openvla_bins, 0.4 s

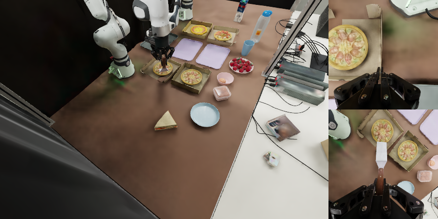R -1 -280 891, 9 62 78, 99 -16 1, 23. L -66 -481 1328, -6 69 73, -79 -48 39, 7. Camera 867, -7 -55 -83

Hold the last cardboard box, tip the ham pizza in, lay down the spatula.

129 127 129 128 128 128 1 128 122 120 127 128 128 67
